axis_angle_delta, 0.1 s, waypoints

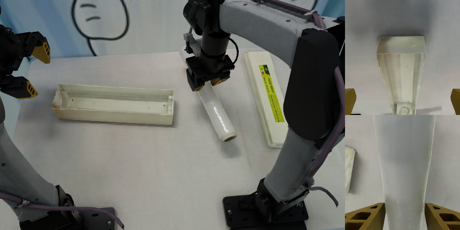R 318 -118 95, -3 -3 -100, 26 -96 2, 38. L 337 298 139, -6 -26 -96, 99 -15 -2, 93. Camera -38 27 637, 44 -8 -89, -9 -99 4

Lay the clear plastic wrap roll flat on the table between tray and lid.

right position: -0.2 -5.1 -2.0; rotation: 0.03 -0.08 -1.00 12.2; gripper: 2.9
left position: 0.0 0.0 0.0; rotation: -0.95 -0.31 -0.04 0.7; gripper: 9.4
